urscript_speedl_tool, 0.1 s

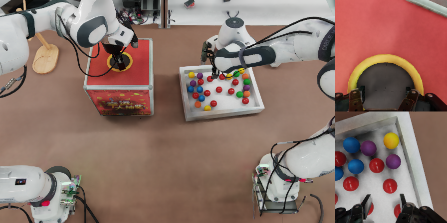R 268 917 609, 0 100 0, 17 0 99, 51. L -202 751 539, 2 100 0, 42 -1 -91, 61. Camera 1027, 2 92 38, 100 -2 0

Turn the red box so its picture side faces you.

speedl(in_tool([0.000, 0.000, 0.000, 0.00, 0.00, 0.00]), a=5) # right
rq_move(105) # right
speedl(in_tool([0.000, -0.002, 0.024, 0.03, 0.01, 0.00]), a=5) # left
rq_move(1) # left
